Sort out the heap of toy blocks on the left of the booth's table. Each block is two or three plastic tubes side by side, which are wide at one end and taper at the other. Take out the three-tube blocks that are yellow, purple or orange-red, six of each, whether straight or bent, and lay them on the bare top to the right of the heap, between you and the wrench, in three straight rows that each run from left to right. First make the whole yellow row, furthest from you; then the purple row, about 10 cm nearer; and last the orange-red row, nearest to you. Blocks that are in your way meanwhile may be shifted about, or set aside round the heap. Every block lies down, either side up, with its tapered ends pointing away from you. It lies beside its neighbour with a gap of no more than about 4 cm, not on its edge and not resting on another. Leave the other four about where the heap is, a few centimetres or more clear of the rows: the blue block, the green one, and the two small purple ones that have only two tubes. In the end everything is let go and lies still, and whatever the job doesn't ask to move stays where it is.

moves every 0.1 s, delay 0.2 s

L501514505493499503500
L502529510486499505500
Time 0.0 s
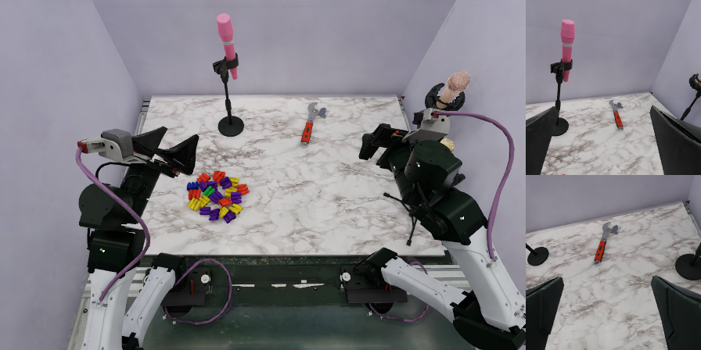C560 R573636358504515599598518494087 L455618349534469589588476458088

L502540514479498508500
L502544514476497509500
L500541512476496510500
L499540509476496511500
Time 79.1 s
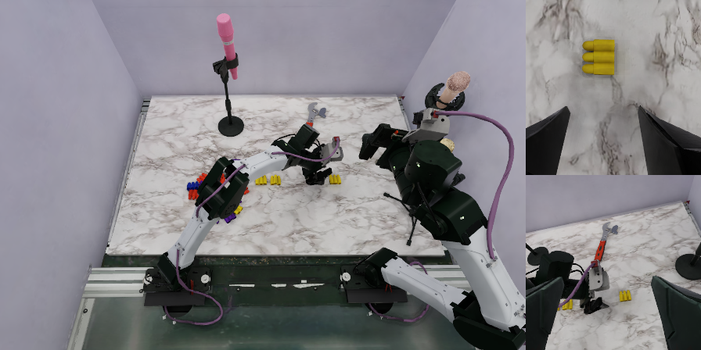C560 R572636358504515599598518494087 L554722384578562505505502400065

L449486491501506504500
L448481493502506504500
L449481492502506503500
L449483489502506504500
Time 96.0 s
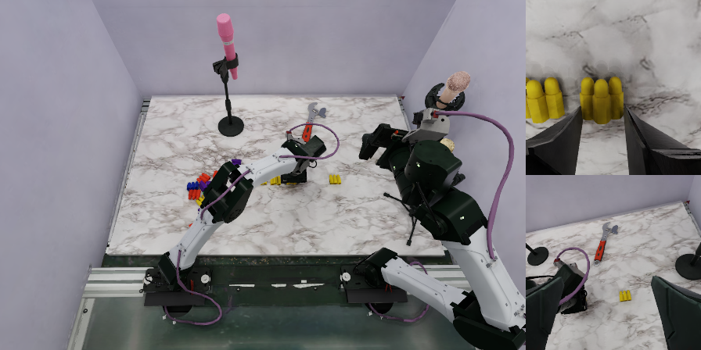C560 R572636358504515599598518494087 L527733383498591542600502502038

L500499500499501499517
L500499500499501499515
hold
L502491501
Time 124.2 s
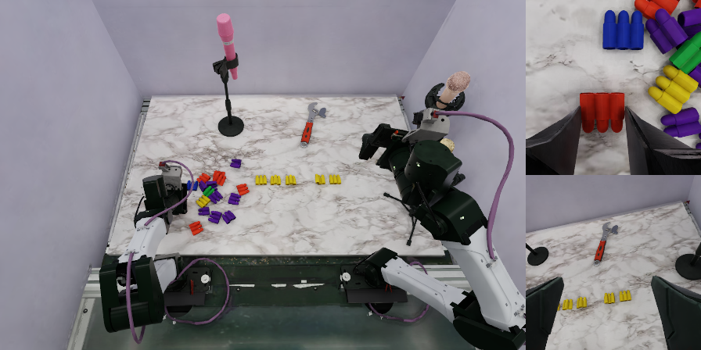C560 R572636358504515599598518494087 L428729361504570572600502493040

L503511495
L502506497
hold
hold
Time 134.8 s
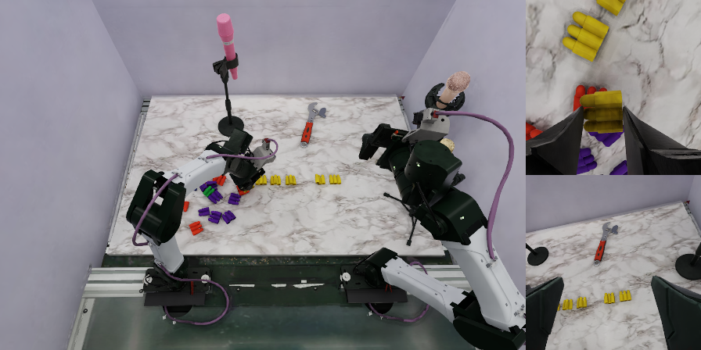C560 R572636358504515599598518494087 L492722374544587522547499412036

L545493509502515498490
L537494506502513498490
L537494503501513498490
L537494505501513498490
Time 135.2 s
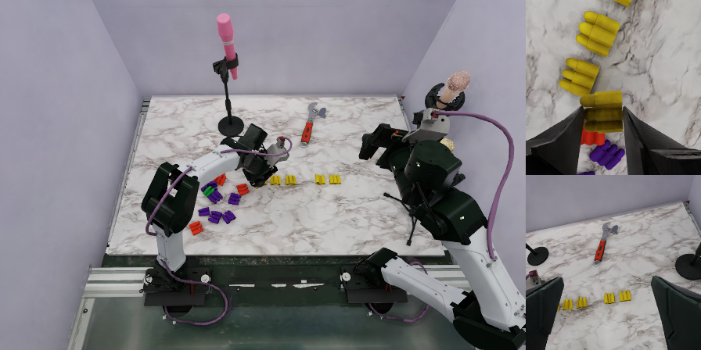C560 R572636358504515599598518494087 L503722377547587518538499408036

L547492509502515497490
L538494504502513498490
L537495501501513498490
L537494502501513498490
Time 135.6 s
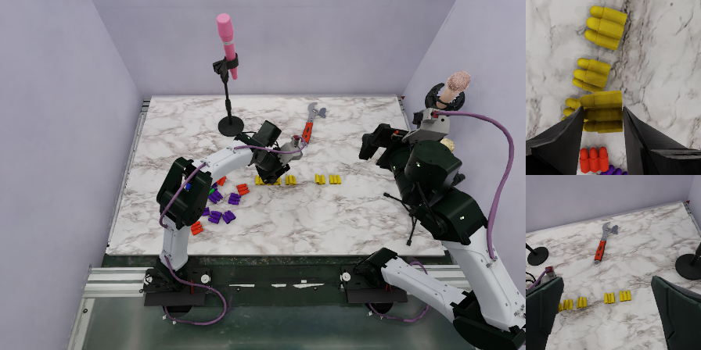C560 R572636358504515599598518494087 L515723380550585514528499404036

L546493507502514497490
L536494504502512497490
L535497500501513498490
L536498499500513498490
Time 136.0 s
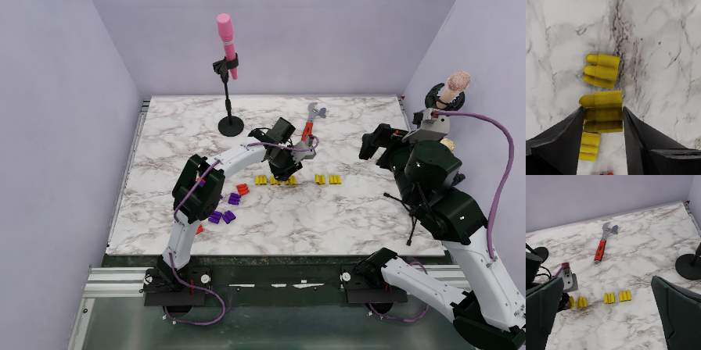C560 R572636358504515599598518494087 L525722383553584511520501402036

L543497505501513497490
L534498500501511498490
L526504495500510499490
L520507494500509499490
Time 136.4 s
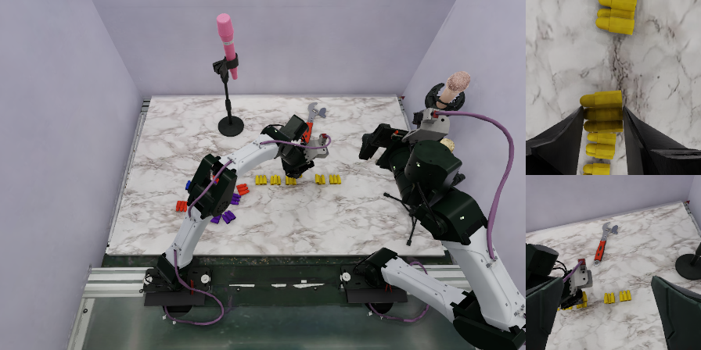C560 R572636358504515599598518494087 L536723386556583507511501401036

L521506499501508498490
L516509499501507498490
L512508497501505499490
L509504496501505498490
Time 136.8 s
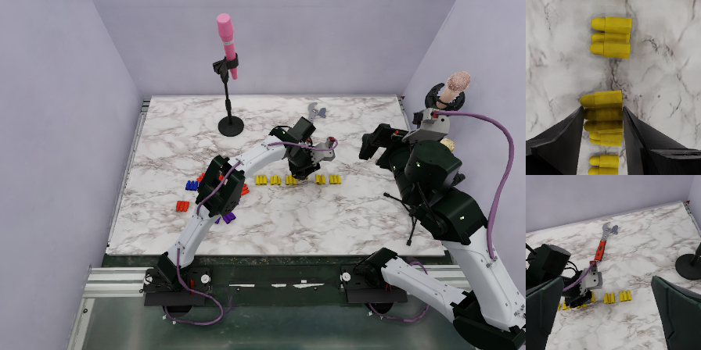C560 R572636358504515599598518494087 L540728386556583504507500400036

L509503497502504498490
L508505497502504498490
L508507497502504498490
L507508496501504499490
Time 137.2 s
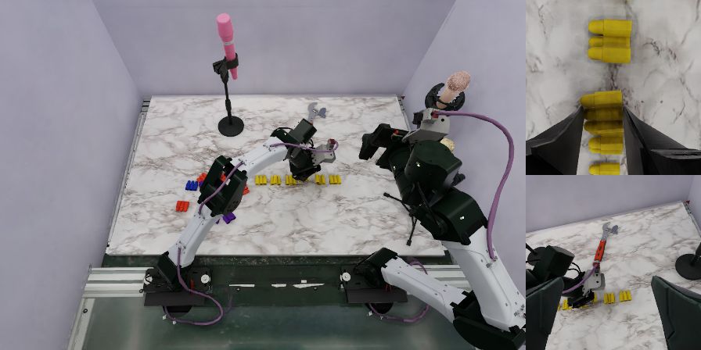C560 R572636358504515599598518494087 L540729386556583504506500400036

L508508497501504498490
L508508497501504498490
L507509496501504499490
L506507496501504499490
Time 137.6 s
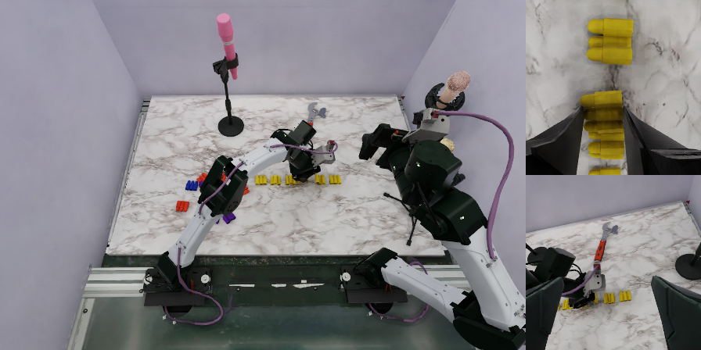C560 R572636358504515599598518494087 L540731386556583504506500400036

L507505496501504499490
L507503496501504499490
L507503496501504499490
L507502496501504499490
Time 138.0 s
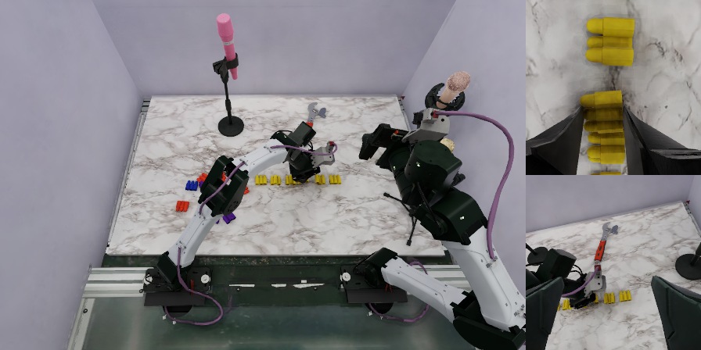C560 R572636358504515599598518494087 L540732386556583503506500400036

L506502497501503499490
L505500498
L502499500
hold
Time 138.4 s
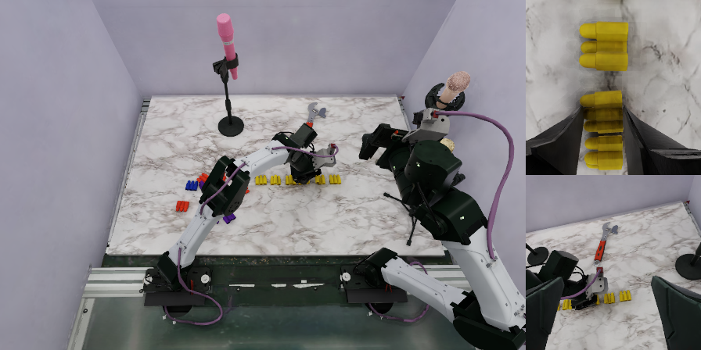C560 R572636358504515599598518494087 L542733384557582502503501400036

hold
hold
hold
hold
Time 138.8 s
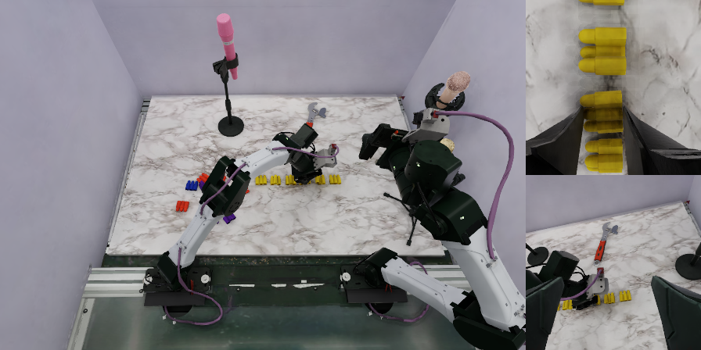C560 R572636358504515599598518494087 L542733385557582503502501400036

L499499500500500500517
L499499500500500500517
L499498501500500500515
hold
L501490502
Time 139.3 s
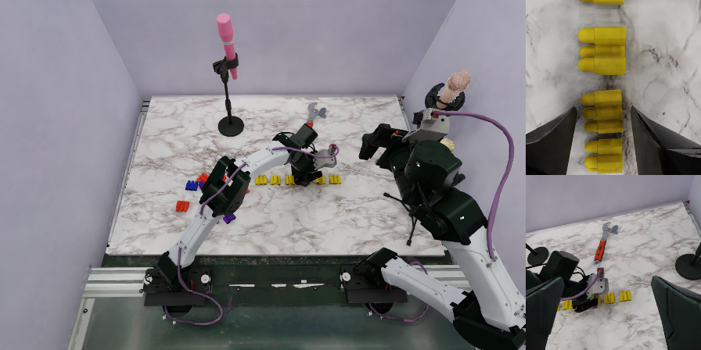C560 R572636358504515599598518494087 L542733384557582502502501400051

L503482503
L497468501
L490458499
L475466492499502503500
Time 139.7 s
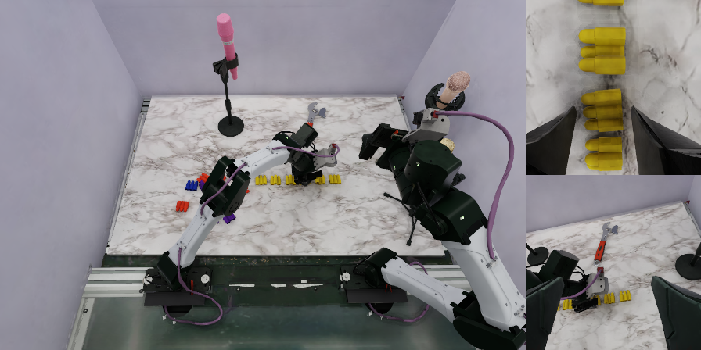C560 R572636358504515599598518494087 L543730385558582503502502400051

L466467488500503503500
L460464489502504502512
L457464489503504501512
L456468491504505501508
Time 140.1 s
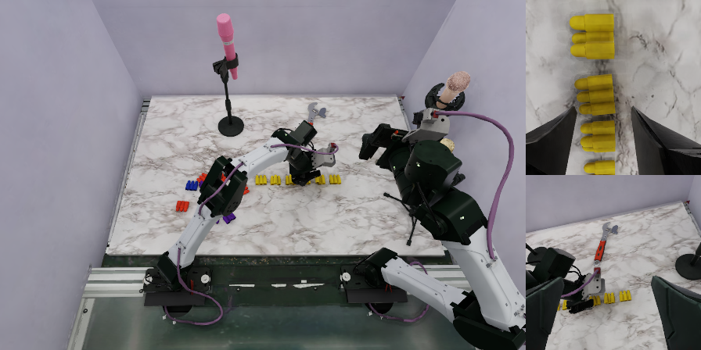C560 R572636358504515599598518494087 L536728381553585499499499400055

L454475489504506502500
L453480488503506503500
L465482491503505502500
L465482491503505502500
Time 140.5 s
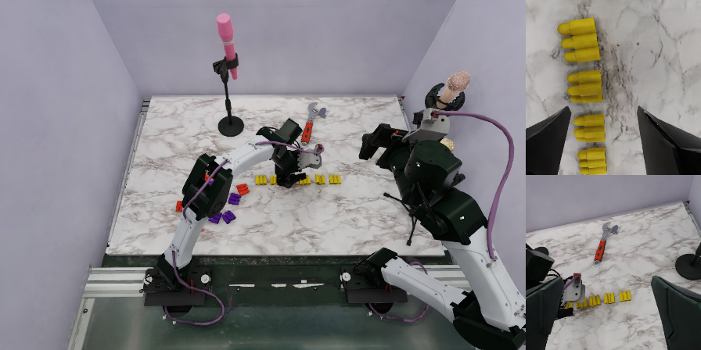C560 R572636358504515599598518494087 L522724378551586497495500400063

L462482490503506502500
L454484486502507503500
L462482490502506502500
L462482490502506502500
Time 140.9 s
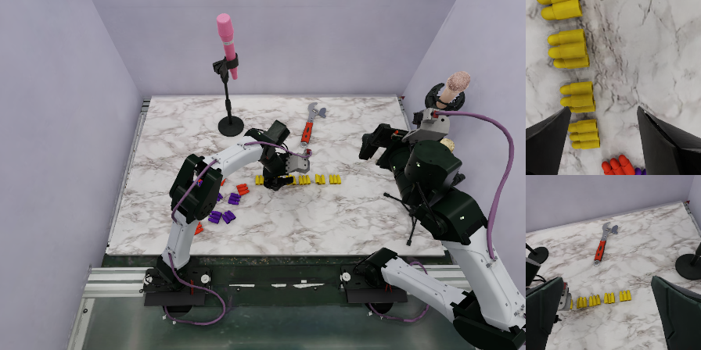C560 R572636358504515599598518494087 L512724375547588496490500400063

L461484487502507503500
L454487482501507504500
L461486485501506504500
L461486487501506503500
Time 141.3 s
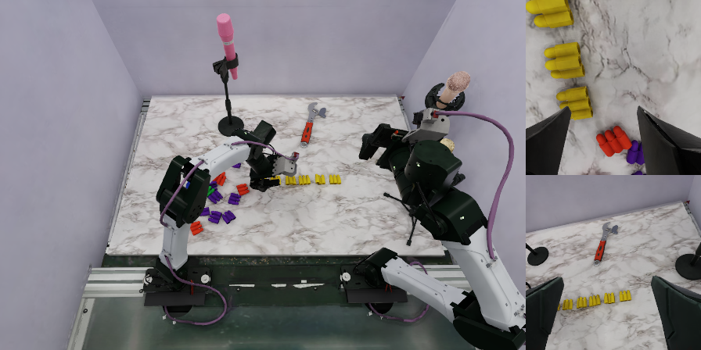C560 R572636358504515599598518494087 L501723373545589494485501401063

L460488486501507504500
L455491482500507505500
L459490485500505504500
L465491486500505504500
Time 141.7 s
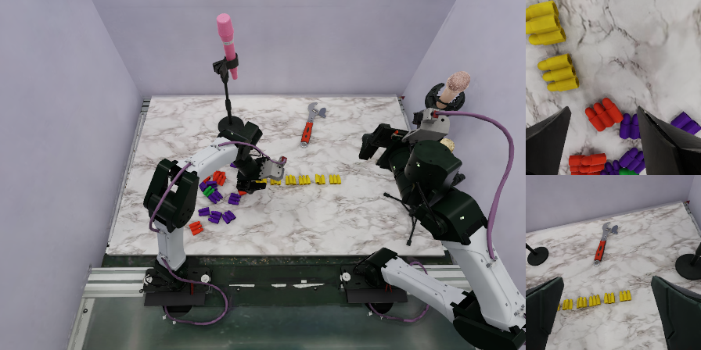C560 R572636358504515599598518494087 L490722371543590493480502402063

L471494487500504504500
L474497487500504504500
L475498488499503504500
L478496490500502504500
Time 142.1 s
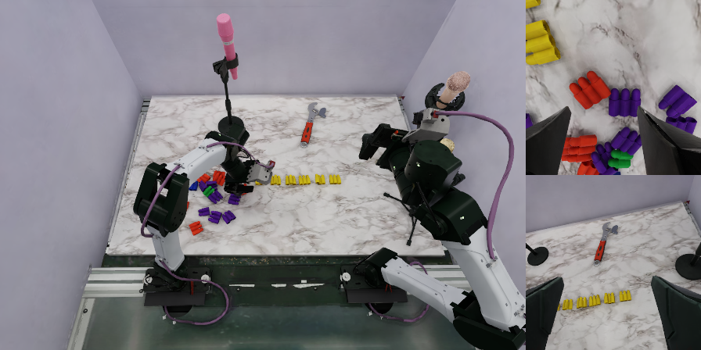C560 R572636358504515599598518494087 L482722368541591492476502403063

L480495492500502504500
L481494491500502504500
L481494492500501504500
L480494491500501504500
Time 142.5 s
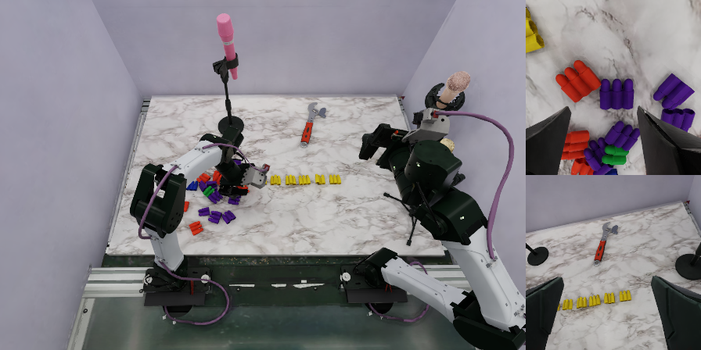C560 R572636358504515599598518494087 L479723367540591491474502404063

L481494491500501504500
L485493492500500504500
L488493493500500504500
L489493493499500503500
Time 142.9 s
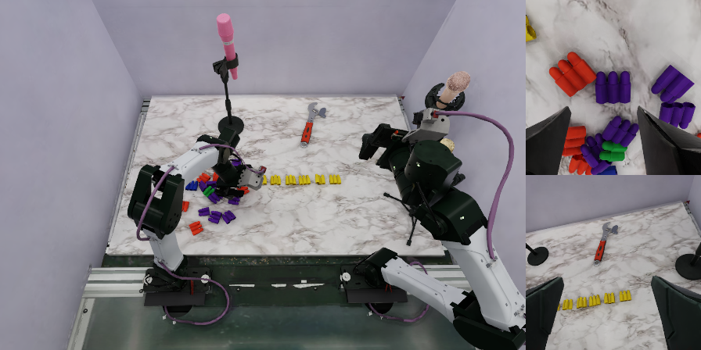C560 R572636358504515599598518494087 L476724367540591491473502404063

L489493493499500503500
L490493493499499503500
L491493494499499503500
L494496495
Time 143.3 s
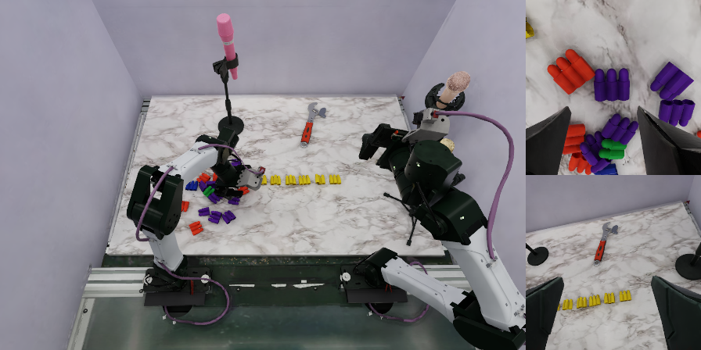C560 R572636358504515599598518494087 L475723366539592491472502404063

L496499497
L498501499
hold
hold
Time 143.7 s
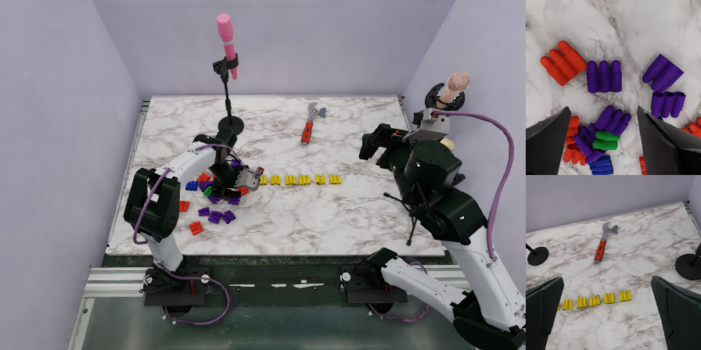C560 R572636358504515599598518494087 L473722365537592490473501404063

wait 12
L501510500
L501518498501499500500
L500519497
L500520497
L502516501
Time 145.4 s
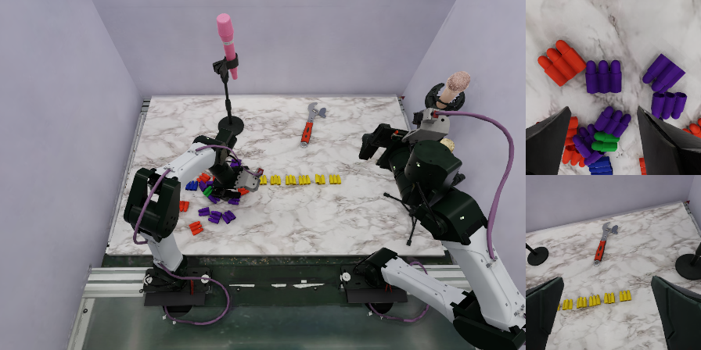C560 R572636358504515599598518494087 L473725364537592490473501404063

L502514501
L501513499
L500510498
L500507498
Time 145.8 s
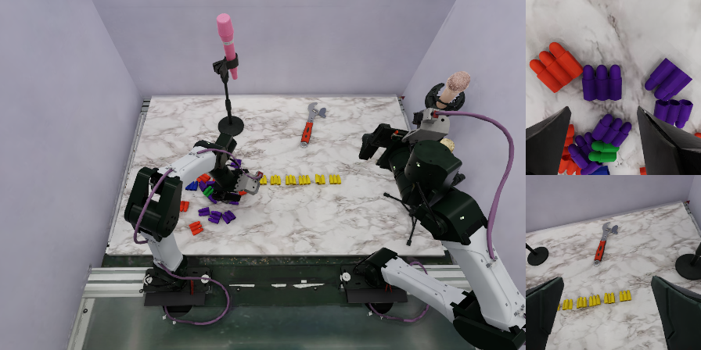C560 R572636358504515599598518494087 L473728365538592492473502404063

L500507497
L500507496
L500509496
L499510496
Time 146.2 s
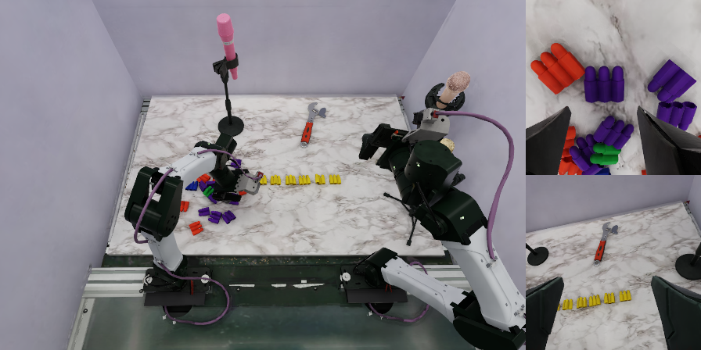C560 R572636358504515599598518494087 L473728365538592493474503404063

L500510498
L501510499
L502510500
L502510499
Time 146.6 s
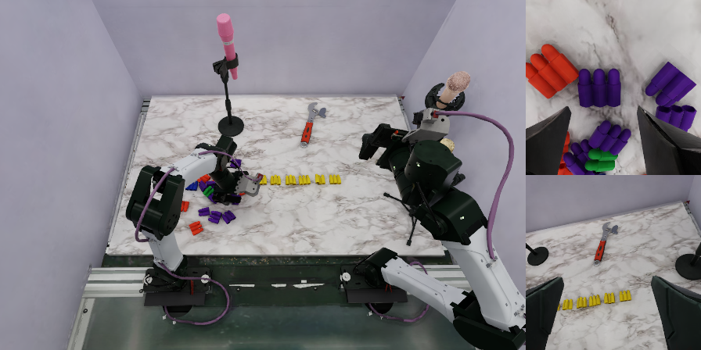C560 R572636358504515599598518494087 L473731364537592491474501403063

L502510499
L502508500
L502506500
L502504500
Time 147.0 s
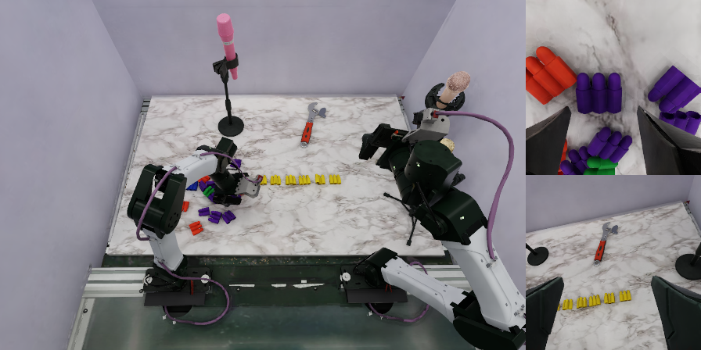C560 R572636358504515599598518494087 L473734364537592491475501403063

L502503499
L501502498
L501502497
L501502498
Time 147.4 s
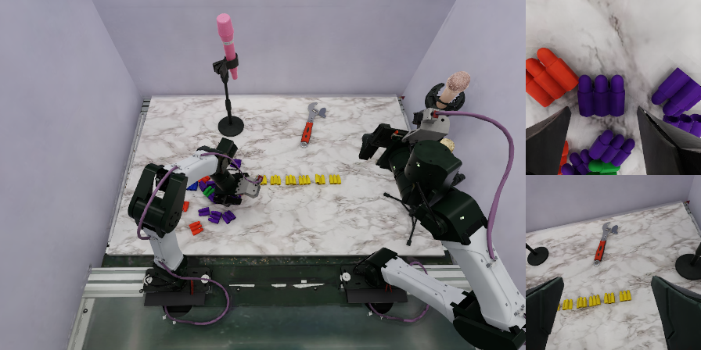C560 R572636358504515599598518494087 L473734365538592492475502403063

L501501498
hold
hold
hold
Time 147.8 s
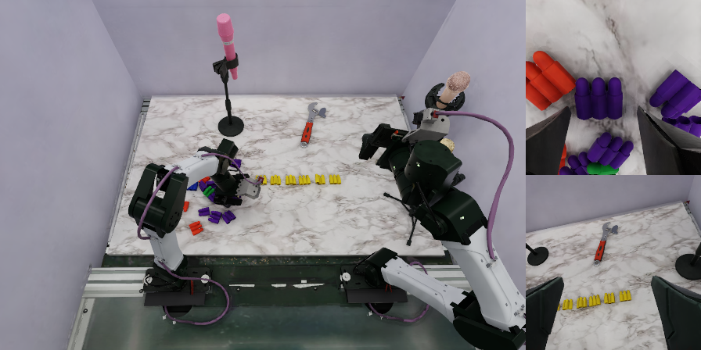C560 R572636358504515599598518494087 L473735364537592491474501403063

hold
L500500500500500500462
L500500500500500500462
L500499500500500500473
L500499500500500500486
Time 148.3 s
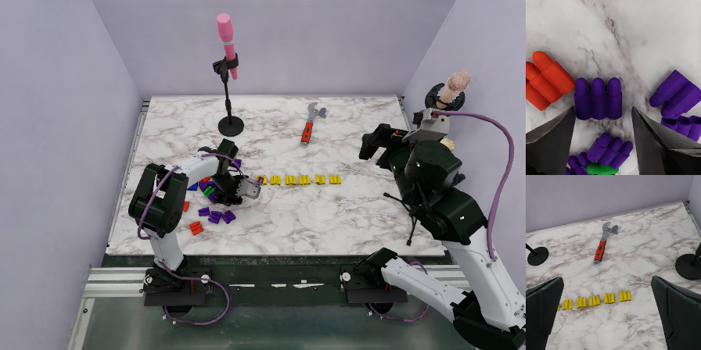C560 R572636358504515599598518494087 L473735364537593491474501403040

L500499500500500500486
L500499500500500500486
L500495500
L500491500
L500484501
L500477501
L502470502501496501490
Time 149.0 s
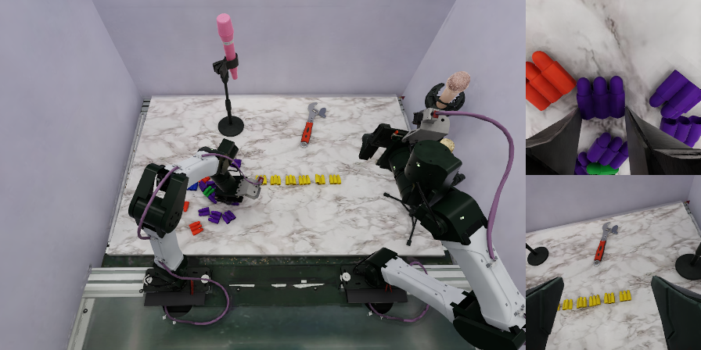C560 R572636358504515599598518494087 L473735364537593491474501403040

L505465503501491502490
L508466502501484503490
L510468501500478504490
L511474500500474505490
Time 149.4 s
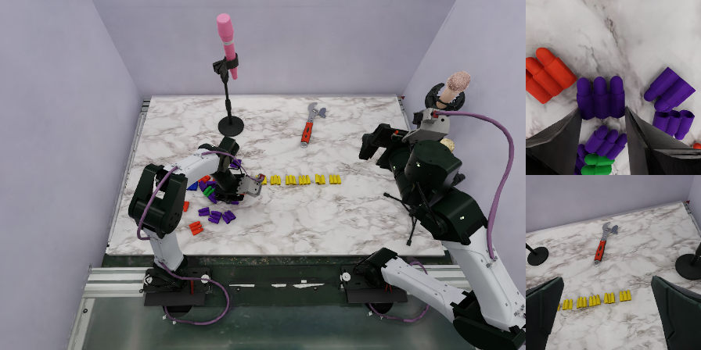C560 R572636358504515599598518494087 L474730364535593491479498402040

L511477501500472506490
L512478502501471506490
L512479503502470505490
L512480504502469504490
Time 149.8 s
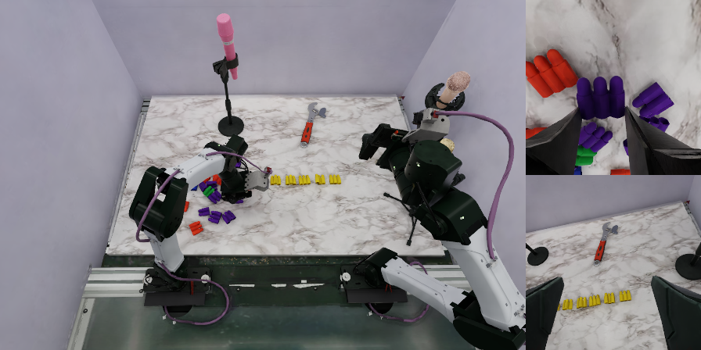C560 R572636358504515599598518494087 L478727362529595496502495400040

L512482504503469503490
L513482505503469503490
L514483506504469503490
L516484508505469502490
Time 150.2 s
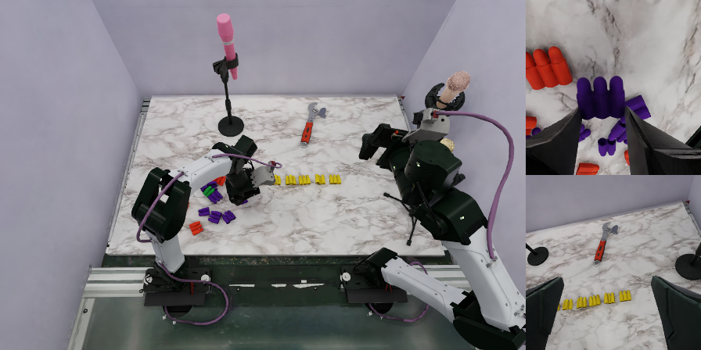C560 R572636358504515599598518494087 L481726360523597501529494404040

L515486508505469501490
L515488508505469501490
L516489509506469501490
L517490510507469500490
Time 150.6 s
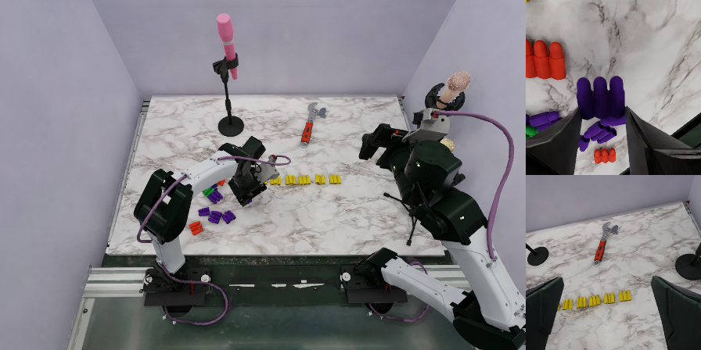C560 R572636358504515599598518494087 L484724358517598507553496416040

L518492510507469500490
L517493510507468499490
L518493511508468499490
L519493512509468498490
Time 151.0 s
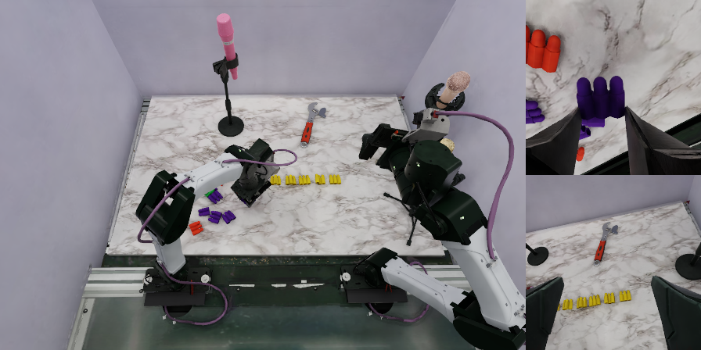C560 R572636358504515599598518494087 L488723357512598513574500433040

L519493512509469497490
L520494512510469497490
L519495512510469497490
L520496513511469496490
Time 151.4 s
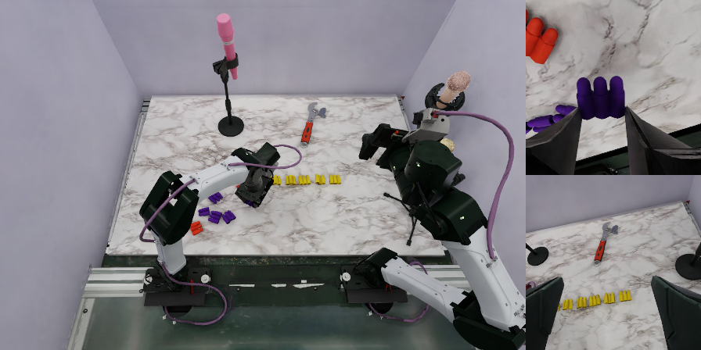C560 R572636358504515599598518494087 L492724356506598519590503456040

L520497513511469496490
L518498514511472496490
L515499514511474496490
L513501515510478496490
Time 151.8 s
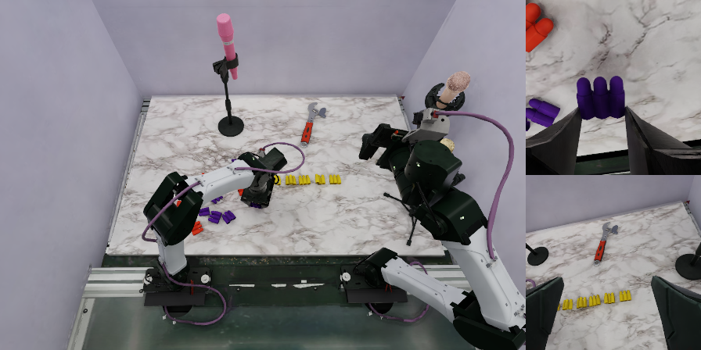C560 R572636358504515599598518494087 L496725355501597524598504481040

L511503515510482496490
L507509513508488497490
L504512511507492499490
L501512510505495500490
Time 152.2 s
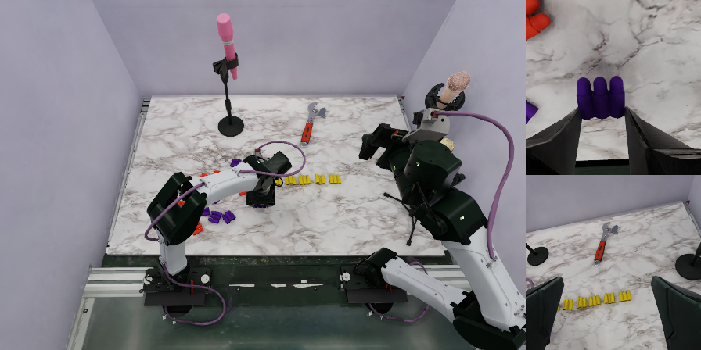C560 R572636358504515599598518494087 L499727356500596529600501498040

L501510510505497500490
L502508510505498500490
L501506510505499500490
L501506509505499500490
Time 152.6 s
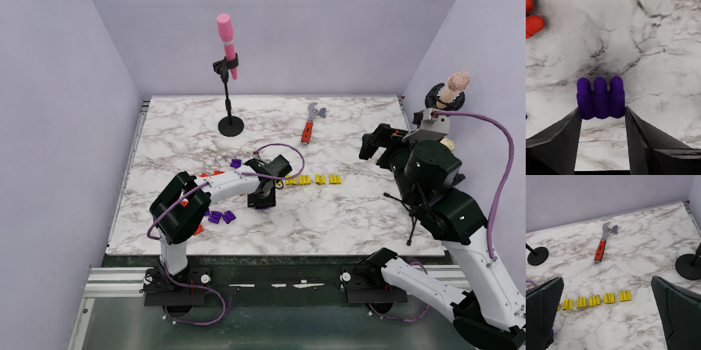C560 R572636358504515599598518494087 L499730356499595530600501501040

L501507509504499501490
L500507508504499501490
L500507509504499501490
L500504508504499501490
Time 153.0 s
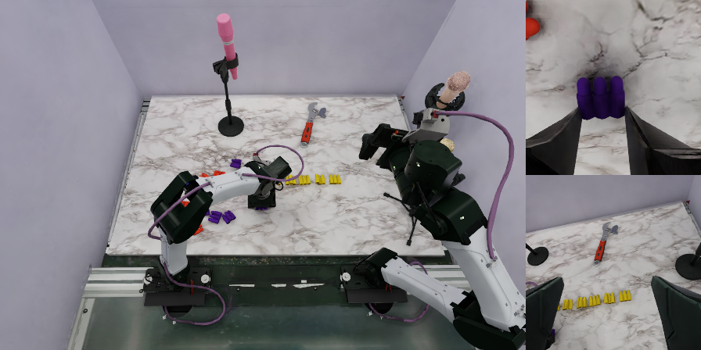C560 R572636358504515599598518494087 L499733356499595530600501501040

L500501508504499500490
L500500508504499501490
L500500508504499501490
L500500508504499501490
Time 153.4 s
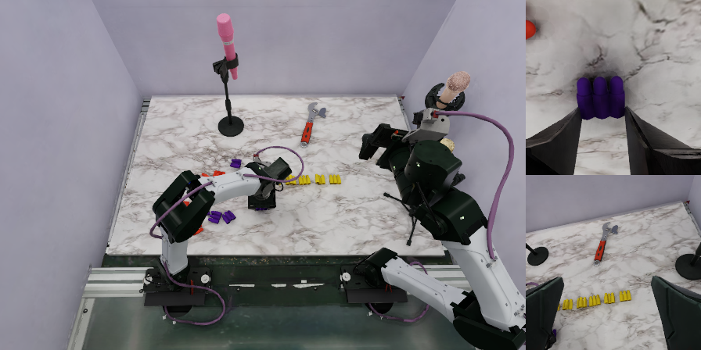C560 R572636358504515599598518494087 L499734357499595530600501501040

L500500507504499501490
L500499505
L500499503
hold
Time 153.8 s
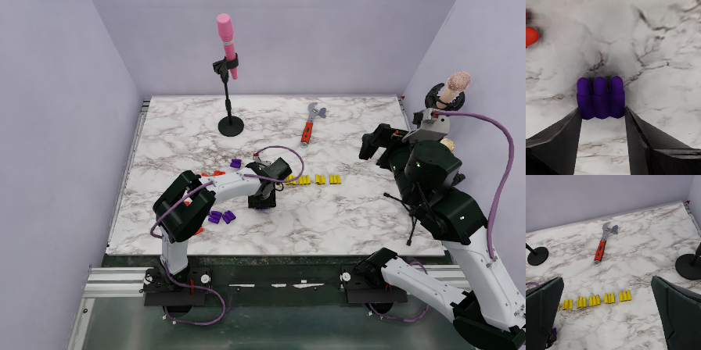C560 R572636358504515599598518494087 L499734358498594533600501502040

hold
hold
hold
L500500499499501499517
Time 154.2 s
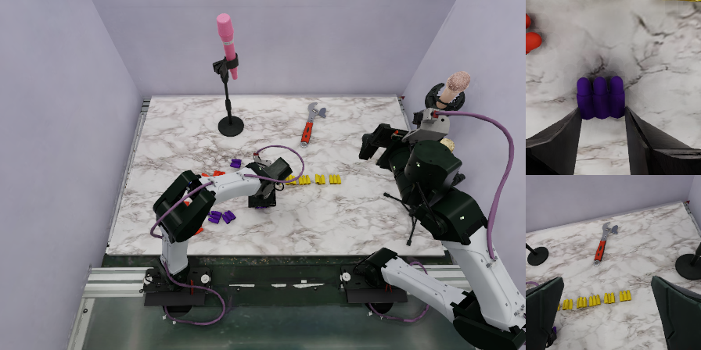C560 R572636358504515599598518494087 L499734359498594534600502502040

L500500499499501499517
L500500499499501499515
L500499499
L502491501
